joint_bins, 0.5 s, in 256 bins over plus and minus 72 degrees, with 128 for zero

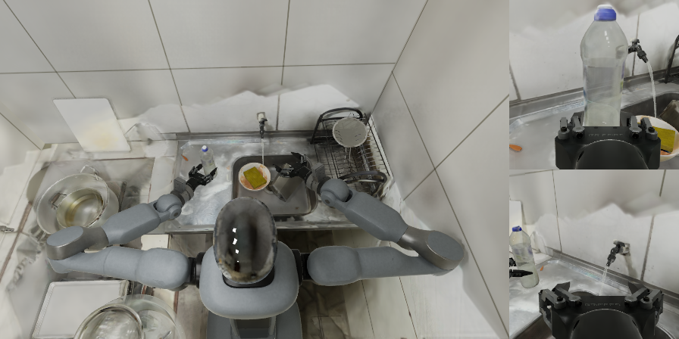R joints 32 4 -76 134 88 -14 12, 484 -146 354, 77 54 -34, 57 -82 0, 98. L joints -23 -8 91 -124 -77 -7 -17, 526 179 245, 83 -46 -30, -49 -87 -1, 61. Camera -193 -18 1344, 53 -1 -85, -3 -100 -1

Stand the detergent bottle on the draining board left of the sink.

128 128 128 128 128 128 128 246 138 126 136 139 134 110 128 112
